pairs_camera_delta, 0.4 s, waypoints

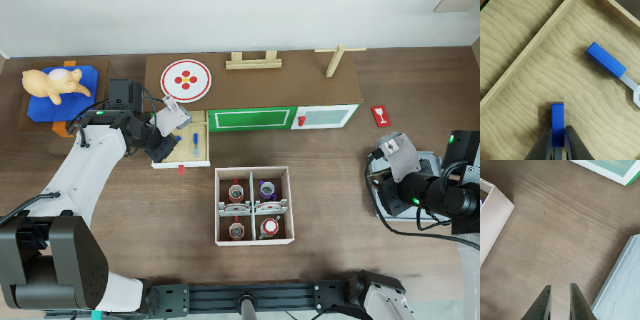R 276 39 586, -24 -12 96, 88 -44 16, 9. L -174 -45 732, 30 5 95, 68 68 -25, 7. Camera 791, 0 -35 -94

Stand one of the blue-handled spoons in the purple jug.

R: position x=-27 y=+8 z=-12 rotation rx=+1.3 ry=-5.1 rz=-10.7 grip=-1 | L: position x=+1 y=-12 z=-32 rotation rx=+4.6 ry=+1.6 rz=+0.5 grip=-4
